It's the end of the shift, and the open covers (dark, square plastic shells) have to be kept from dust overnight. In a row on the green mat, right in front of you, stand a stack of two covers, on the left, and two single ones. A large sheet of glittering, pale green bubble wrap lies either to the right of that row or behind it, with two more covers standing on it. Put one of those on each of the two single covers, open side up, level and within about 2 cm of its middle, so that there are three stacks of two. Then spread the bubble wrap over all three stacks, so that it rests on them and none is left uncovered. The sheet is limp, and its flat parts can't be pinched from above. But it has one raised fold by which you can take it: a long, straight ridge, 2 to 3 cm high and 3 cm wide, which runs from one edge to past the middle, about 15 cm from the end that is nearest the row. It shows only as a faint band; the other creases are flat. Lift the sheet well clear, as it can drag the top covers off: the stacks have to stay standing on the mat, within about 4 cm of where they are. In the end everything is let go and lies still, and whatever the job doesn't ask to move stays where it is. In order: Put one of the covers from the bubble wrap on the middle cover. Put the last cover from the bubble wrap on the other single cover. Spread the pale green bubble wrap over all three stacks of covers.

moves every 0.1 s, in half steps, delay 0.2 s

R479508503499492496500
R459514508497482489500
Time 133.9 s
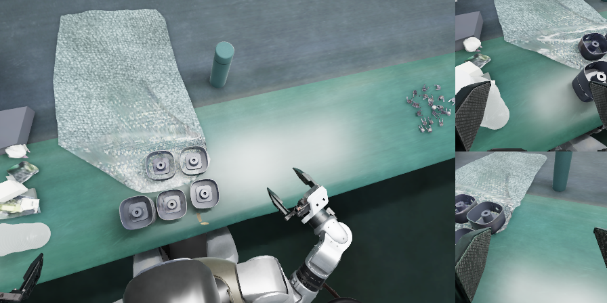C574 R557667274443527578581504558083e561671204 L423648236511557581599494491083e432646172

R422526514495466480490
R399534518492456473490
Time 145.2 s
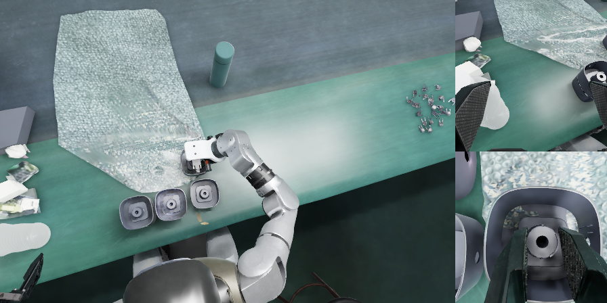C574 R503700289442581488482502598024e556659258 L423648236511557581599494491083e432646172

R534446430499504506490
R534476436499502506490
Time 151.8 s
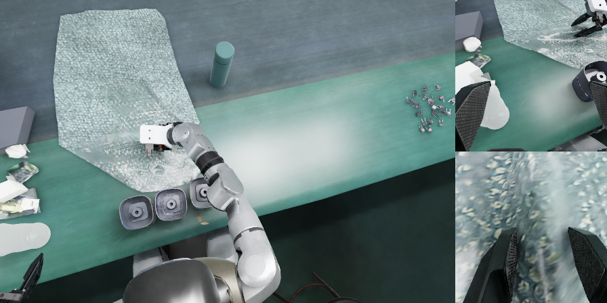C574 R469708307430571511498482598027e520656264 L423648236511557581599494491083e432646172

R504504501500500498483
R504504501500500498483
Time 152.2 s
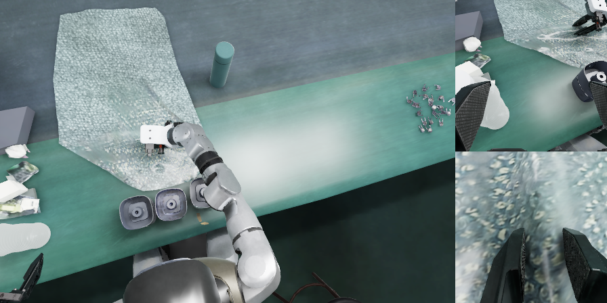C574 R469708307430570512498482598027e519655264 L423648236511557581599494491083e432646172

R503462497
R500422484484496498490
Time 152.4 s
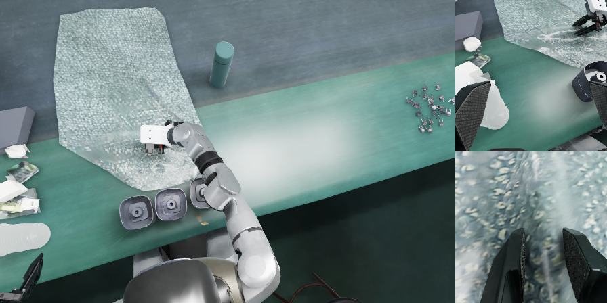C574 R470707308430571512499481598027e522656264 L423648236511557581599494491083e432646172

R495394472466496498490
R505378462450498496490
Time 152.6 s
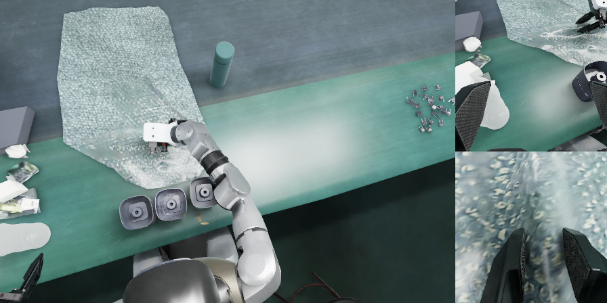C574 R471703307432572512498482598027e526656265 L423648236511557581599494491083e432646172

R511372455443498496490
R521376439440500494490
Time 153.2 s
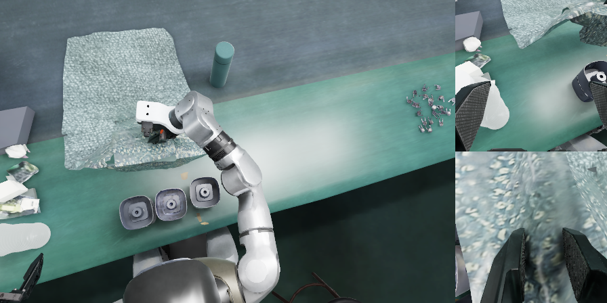C574 R476671296437575478498527596027e528640271 L423648236511557581599494491083e432646172

R517458457472500495490
R508478475484500498490
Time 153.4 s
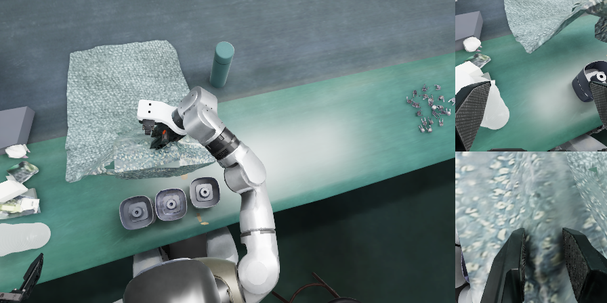C574 R478665291440573469499539592027e529637271 L423648236511557581599494491083e432646172

R501486488492500500490
R498494493
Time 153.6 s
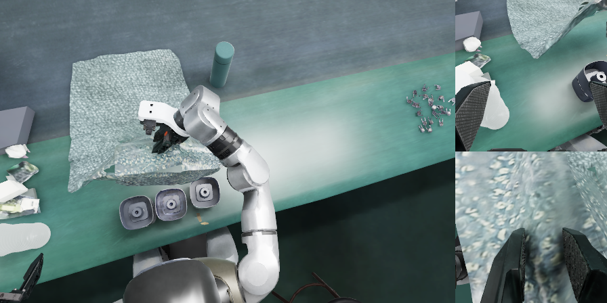C574 R480663289441573465500543590027e530635272 L423648236511557581599494491083e432646172

R499494498
R499494498
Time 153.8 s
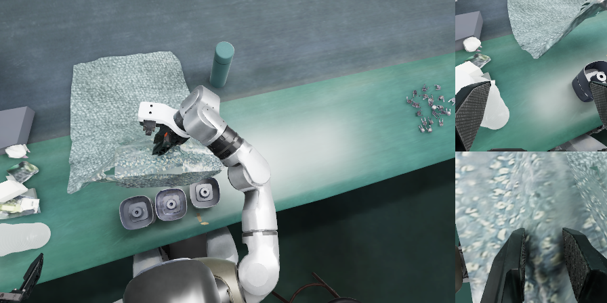C574 R479663288441573464500544590027e530635272 L423648236511557581599494491083e432646172

R500494500
R500494500
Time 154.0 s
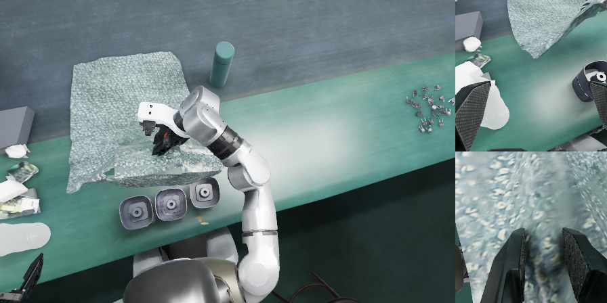C574 R479663288441572464500544590027e530635272 L423648236511557581599494491083e432646172

R500496500
R498496500
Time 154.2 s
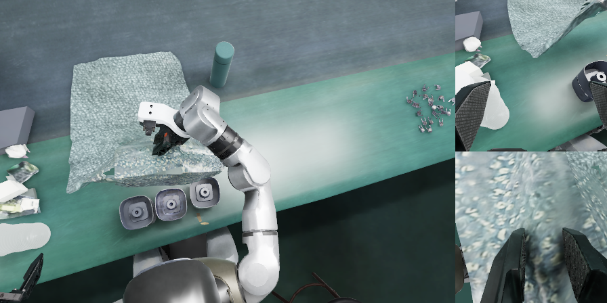C574 R479663288441572464500544590027e530635272 L423648236511557581599494491083e432646172

hold
hold
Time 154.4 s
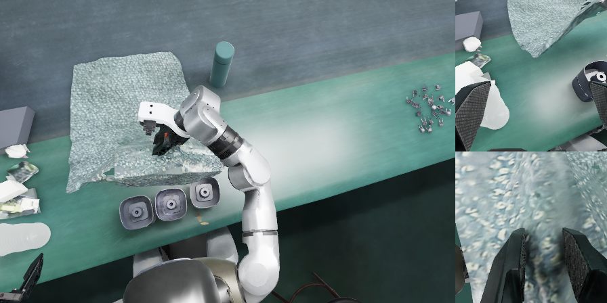C574 R479663288440572464500544590027e530635272 L423648236511557581599494491083e432646172

hold
hold
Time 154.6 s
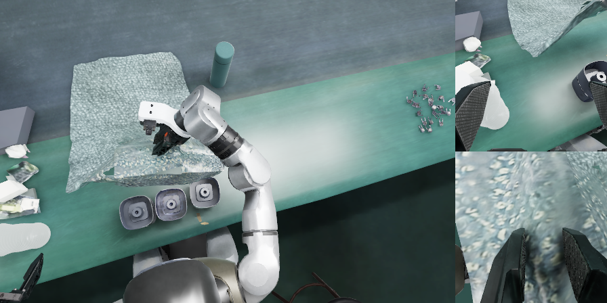C574 R479663288440572464500545589027e530635272 L423648236511557581599494491083e432646172

R511494482
R523490466
R534490446504500501490
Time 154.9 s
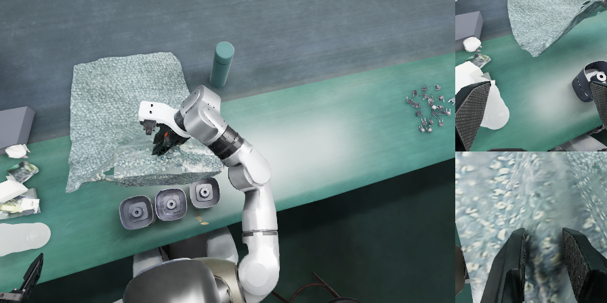C574 R480662287440571464500545589027e532635272 L423648236511557581599494491083e432646172

R534490436
R534492430505498503490
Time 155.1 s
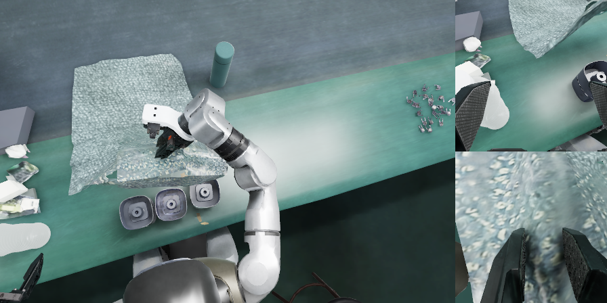C574 R483661284440572465500545590027e536636271 L423648236511557581599494491083e432646172

R532494430e559502488
R529508433511498505490e566498483
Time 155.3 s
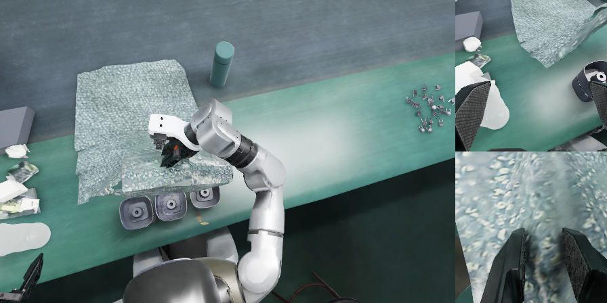C574 R486661278440572465500544590027e541638271 L423648236511557581599494491083e432646172

R526516426513496507490
R516532426518492509490
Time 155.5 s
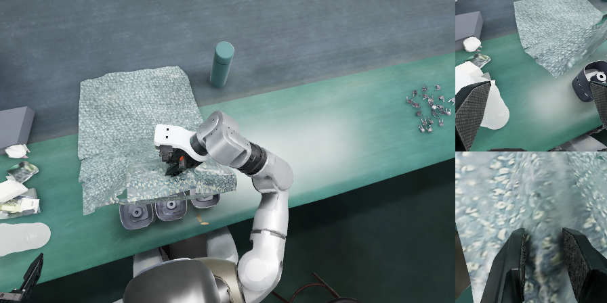C574 R489661274439573470502539592027e546639269 L423648236511557581599494491083e432646172

R513538437526496511490
R510540451532498512490
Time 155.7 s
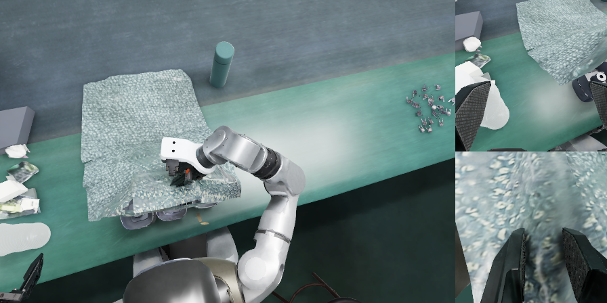C574 R491664267438574472499535594027e551641267 L423648236511557581599494491083e432646172

R510540457534498512490e557522462
R506532468532498512490e557504462
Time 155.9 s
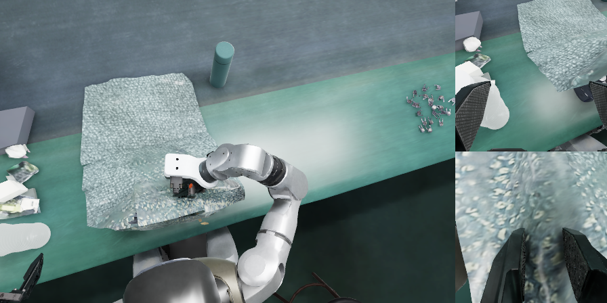C574 R493669263437574478498527596027e555645265 L423648236511557581599494491083e432646172

R503530470528498511490
R496520476513498507490
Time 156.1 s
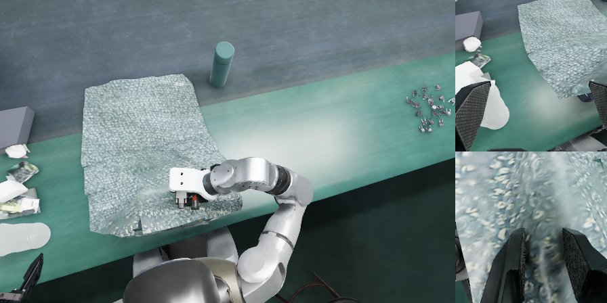C574 R494671261435575487498515599027e559646262 L423648236511557581599494491083e432646172

R496510491507500504490
R497502503
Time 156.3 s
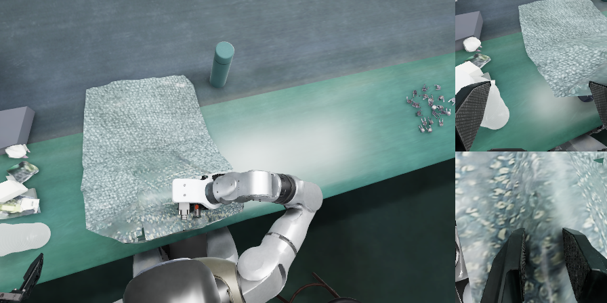C574 R494674256433574488494511599027e562646260 L423648236511557581599494491083e432646172

R500504502
R500504502
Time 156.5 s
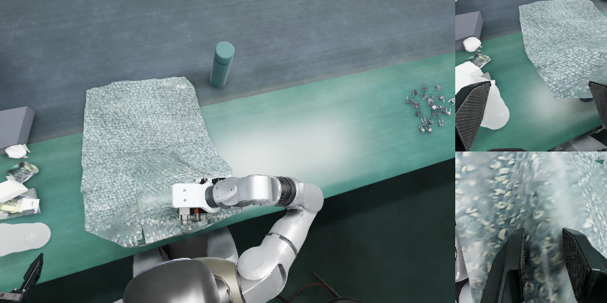C574 R494673257433573490494509599027e562647259 L423648236511557581599494491083e432646172

R500504502
R500504502
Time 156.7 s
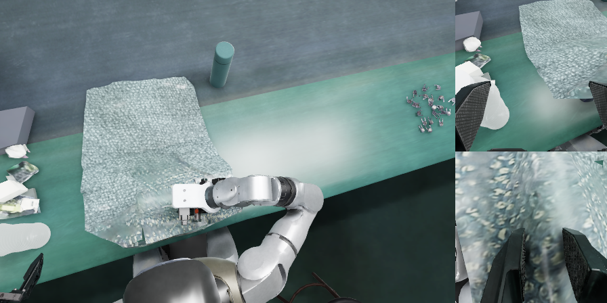C574 R494673257433573489494509599027e562647259 L423648236511557581599494491083e432646172

hold
hold
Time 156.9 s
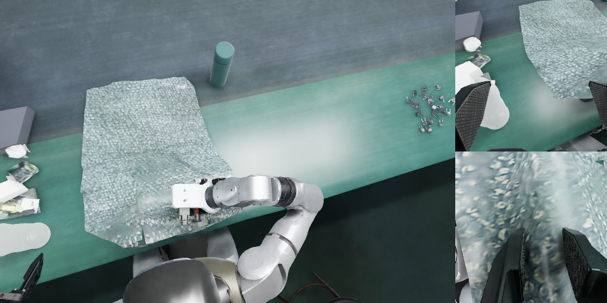C574 R494673257433573489495510599027e563647259 L423648236511557581599494491083e432646172

hold
hold
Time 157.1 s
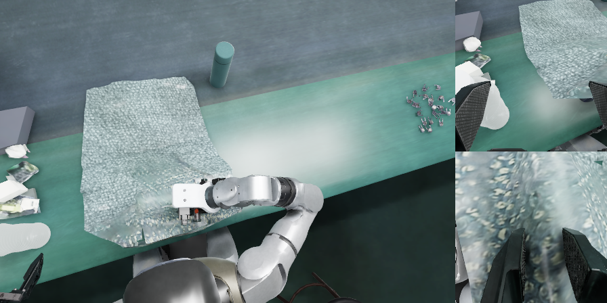C574 R493674257432573489495510599027e563647259 L423648236511557581599494491083e432646172

hold
hold
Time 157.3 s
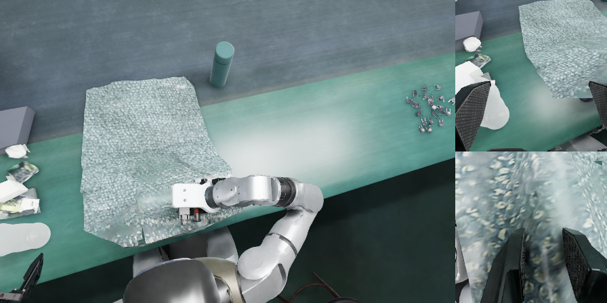C574 R494674257433573489495510599027e563647259 L423648236511557581599494491083e432646172

R501510494508500502490
R505522489517500504490
R503528486525500506490
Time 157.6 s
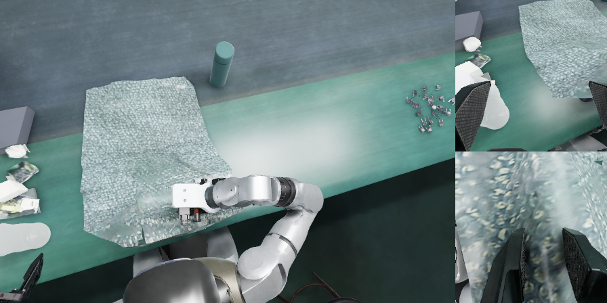C574 R494674257433573490495509599027e563648258 L423648236511557581599494491083e432646172

R500522492529502507490
R499520496528502505490e513510481
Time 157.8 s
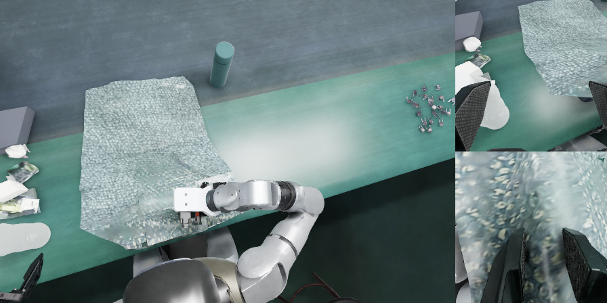C574 R494678255432573494495504600027e564650256 L423648236511557581599494491083e432646172

R501520496524502502490e515488489
R501516496516500500490
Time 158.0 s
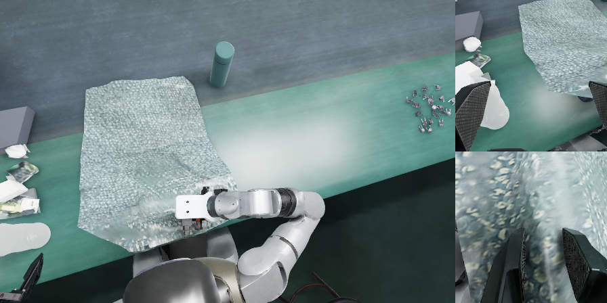C574 R494680254430572500496496600027e566651254 L423648236511557581599494491083e432646172

R499508496506498501490
R498502493e499508498
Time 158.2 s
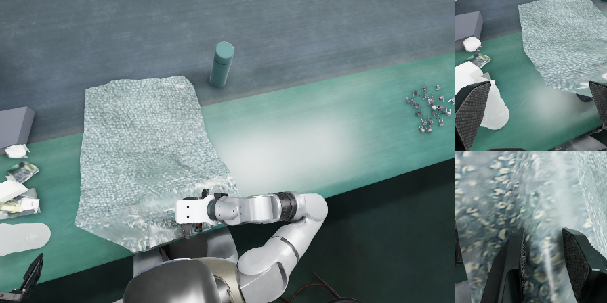C574 R495681255431572506497490599027e567650254 L423648236511557581599494491083e432646172

R499500494e497516497
R501500494e494518501
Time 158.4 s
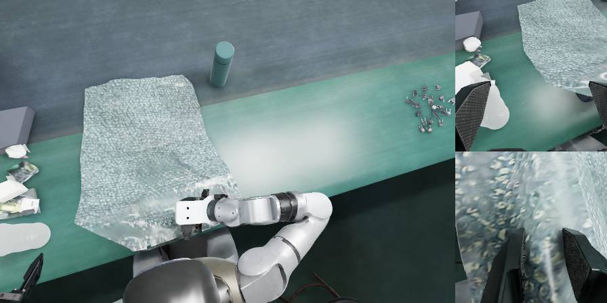C574 R494681255430572506498489599027e568648254 L423648236511557581599494491083e432646172

R503502495e494518501
R503502495e494518501
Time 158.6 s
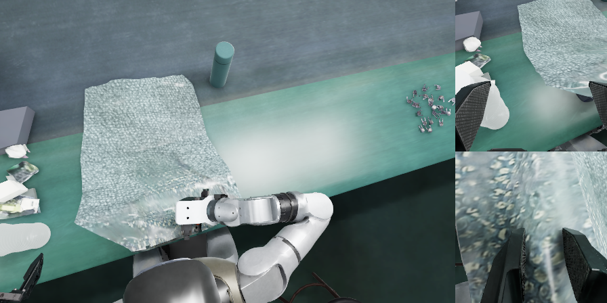C574 R494681255430571506497489599027e568648254 L423648236511557581599494491083e432646172

R503500497e494518501
R501500496e494518501
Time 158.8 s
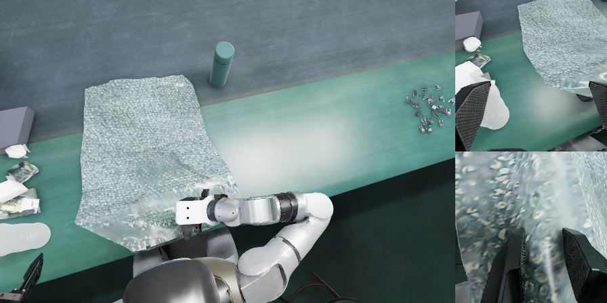C574 R494681255430571506497489599027e568648254 L423648236511557581599494491083e432646172

R501500496e494518501
R501500496e494518501
R501500496e494518501
R501500496e492518500
R501500496e492518500
R501500496e492518500
R501500496e492518500
R501500496e492518500
R501500496e492518500
R501500496e492518500
R501500496e492518500
R501500496e492518500
R501500496e492518500
R501500496e492518500
R501500496e492518500
R501500496e492518500
R499500496500498500523
R499500496500498500523
R499500496500498500517
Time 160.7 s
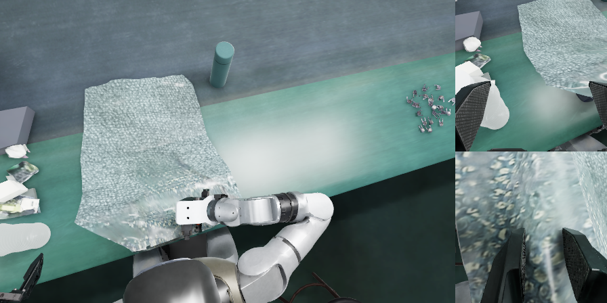C574 R494682255430572506497490599031e568648254 L423648236511557581599494491083e432646172

R499498498
hold
